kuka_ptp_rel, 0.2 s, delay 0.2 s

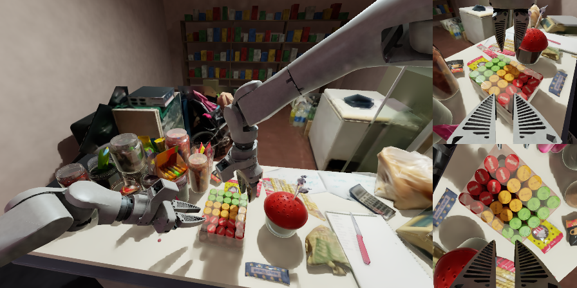R joints 71 -14 -134 -106 48 -38 48, 490 -91 120, 8 -14 -99, 89 47 1, 38. L joints 70 61 -5 -139 -39 46 -31, 414 81 109, 37 -67 -64, -88 -48 0, 35. Base. Camera 52 24 627, 84 0 -54, -1 -100 0

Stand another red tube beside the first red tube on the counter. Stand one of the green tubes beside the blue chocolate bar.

R: PTP_REL {A1 -0.53, A2 0.34, A3 -0.22, A4 1.91, A5 -1.40, A6 2.38, A7 0.88}
R: GRIP(36.1)
L: PTP_REL {A1 0.00, A2 -0.05, A3 0.00, A4 0.00, A5 0.00, A6 0.01, A7 0.00}
L: GRIP(34.5)
